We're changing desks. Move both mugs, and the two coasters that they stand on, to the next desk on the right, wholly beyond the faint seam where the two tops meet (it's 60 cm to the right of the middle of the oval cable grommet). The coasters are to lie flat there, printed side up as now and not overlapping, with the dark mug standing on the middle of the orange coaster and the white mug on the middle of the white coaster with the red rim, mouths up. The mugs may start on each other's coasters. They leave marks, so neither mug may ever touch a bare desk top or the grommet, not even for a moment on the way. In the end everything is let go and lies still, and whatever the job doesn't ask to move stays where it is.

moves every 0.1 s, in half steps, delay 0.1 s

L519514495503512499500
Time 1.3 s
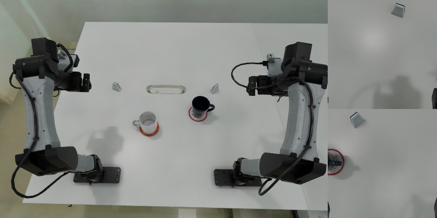C560 R592653359500589545600500499098 L417652363499589546600502498098

L541528488503524497500
L560540483509536495500
L574534486516544493500
L576530492520546493500
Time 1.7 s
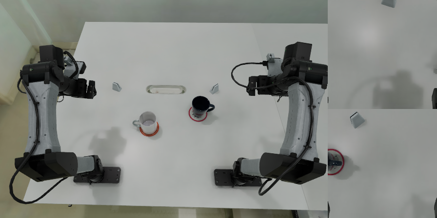C560 R592653359500589545600500499098 L423659359505590543599500488098

L579528497520548493500
L580530499520548493500
L580532499521548491500
L581532497521548491500
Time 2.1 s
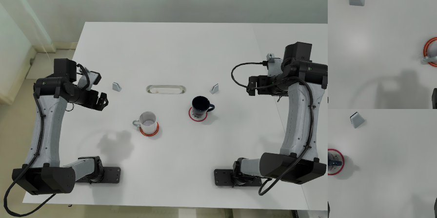C560 R592653359500589545600500499098 L434667354518588543594497466098

L581530497521548491500
L581528497522548489500
L581530497520548488500
L581530496520548488500
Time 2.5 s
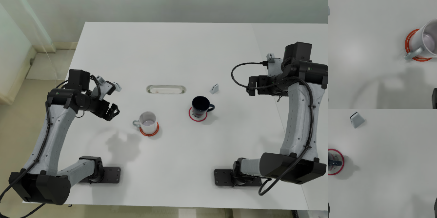C560 R592653359500589545600500499098 L445675351531586541583496445098

L584528494520548488500
L560512500519534490500
L555508502518532488500
L552506505518528488500
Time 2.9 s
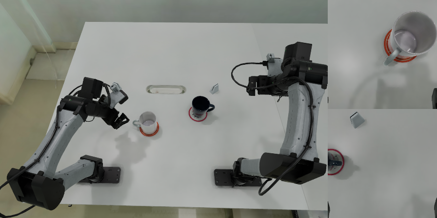C560 R592653359500589545600500499098 L456682348542583536570496428098

L554512500515530489500
L543506500513524490500
L538500502514520491500
L533500502512518492500
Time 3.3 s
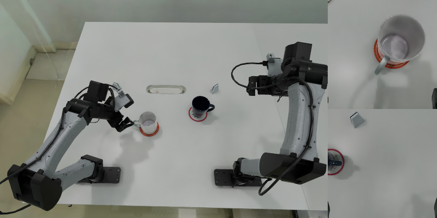C560 R592653359500589545600500499098 L461686347548581533561496421098

L534502501510518491500
L530500501509518493500
L528500500509516493500
L528502500507516492500
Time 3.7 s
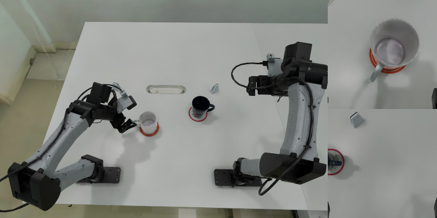C560 R592653359500589545600500499098 L464687346551580532556498417098

L529504498507514492500
L526504500507514494500
L521500502507510494500
L516496504505508493500
